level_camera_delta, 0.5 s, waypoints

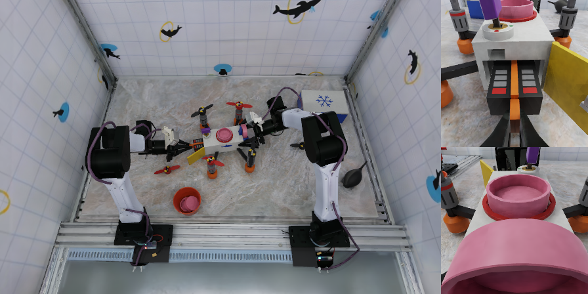R 56 869 538, -95 27 -17, -18 2 98, 74. L -143 886 504, 96 25 15, 16 -1 -99, 7. Camera 950, -2 87 49, 100 2 0

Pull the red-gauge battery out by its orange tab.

R499500498500499499459 L481501494495498500493
